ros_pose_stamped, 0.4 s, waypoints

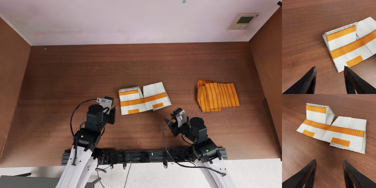R 186 -129 119, 64 55 -54, 58 -80 -14, 43. L 245 173 147, 70 -24 -67, -28 -96 5, 43. Camera 27 30 901, 36 -2 -93, -3 -100 1
right_pose: {position: {x: 0.1857, y: -0.1290, z: 0.1191}, orientation: {x: -0.844, y: -0.237, z: -0.435, w: 0.205}}
right_gripper: {position: 0.0428}
left_pose: {position: {x: 0.2453, y: 0.1731, z: 0.1469}, orientation: {x: 0.906, y: -0.119, z: 0.398, w: 0.080}}
left_gripper: {position: 0.0431}

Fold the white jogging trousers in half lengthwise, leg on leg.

right_pose: {position: {x: 0.2627, y: -0.1221, z: 0.1322}, orientation: {x: -0.805, y: -0.493, z: -0.308, w: 0.116}}
right_gripper: {position: 0.0283}
left_pose: {position: {x: 0.2777, y: 0.1458, z: 0.1423}, orientation: {x: 0.886, y: -0.361, z: 0.288, w: 0.050}}
left_gripper: {position: 0.0282}
